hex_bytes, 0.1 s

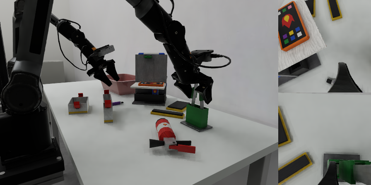R 187 139 563, 49 83 28, 50 0 -87, 67. L -110 121 760, 64 74 -20, -56 27 -79, 43. Camera 243, 0 22 97, 100 0 0

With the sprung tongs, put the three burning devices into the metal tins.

8027FB80480080080055A7E07BA81184088C74B8FE
